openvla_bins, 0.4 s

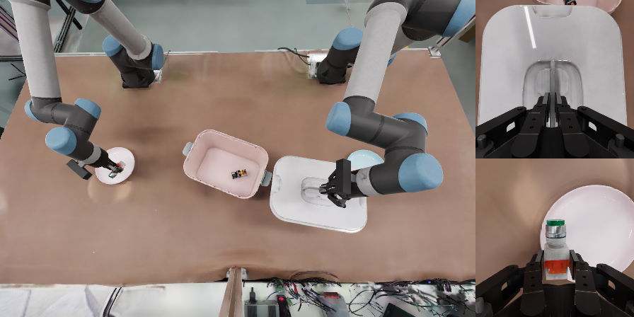R -530 37 890, 3 33 94, -81 -54 21, 30. L 292 103 683, -32 26 91, 18 -93 33, 7. Camera 940, -2 -34 -94

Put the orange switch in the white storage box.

138 128 115 128 128 128 1 128 128 128 128 128 128 1
